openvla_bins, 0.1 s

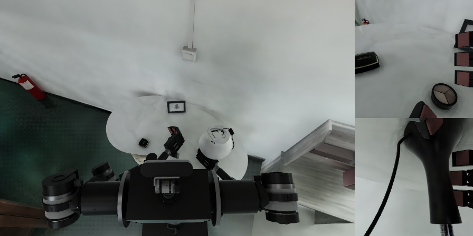R 259 278 1571, -21 17 96, -6 -98 16, 61, tips -26 92 160, -14 155 181, -28 176 156, -26 196 128. L -63 188 1593, 29 29 91, 8 94 -32, 79, tips -26 -97 158, -6 -178 185, -12 -203 162, -13 -220 132. Camera 1552, -1 -48 -88

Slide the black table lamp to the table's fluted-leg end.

139 126 128 128 130 129 133 128 128 128 128 128 128 128 128 128 128 128 128 129 128 128 128 128 128 165 128 128 128 128 128 128 128 128 128 128 128 128
